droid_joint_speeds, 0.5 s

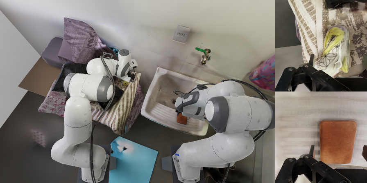R joints -3 6 -2 -164 9 157 0, 285 -320 152, -22 8 -97, 24 97 3, 88. L joints -11 42 -7 -104 8 145 4, 619 120 131, 0 1 -100, 46 89 1, 87. Camera -41 32 1299, 42 -1 -91, 0 -100 1

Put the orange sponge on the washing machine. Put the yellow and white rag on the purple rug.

[-0.01, 0.13, 0.03, 0.01, 0.07, 0.12, -0.05, 0.00, -0.01, 0.11, 0.01, 0.05, 0.02, 0.05, 0.00, 0.00]
